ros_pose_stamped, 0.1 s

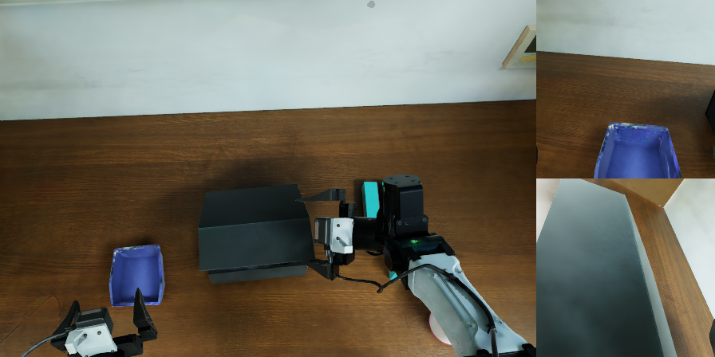R 349 -67 202, 23 92 -31, 89 -7 45, 103. L 241 275 171, 98 14 -16, 15 -99 3, 103. Camera 60 -7 941, 47 0 -88, -3 -100 -1
right_pose: {position: {x: 0.3487, y: -0.0669, z: 0.2020}, orientation: {x: -0.497, y: -0.640, z: -0.537, w: 0.234}}
right_gripper: {position: 0.1026}
left_pose: {position: {x: 0.2409, y: 0.2754, z: 0.1711}, orientation: {x: -0.759, y: -0.068, z: -0.646, w: 0.037}}
left_gripper: {position: 0.1026}

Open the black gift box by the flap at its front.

right_pose: {position: {x: 0.3765, y: -0.0714, z: 0.2303}, orientation: {x: -0.588, y: -0.526, z: -0.503, w: 0.352}}
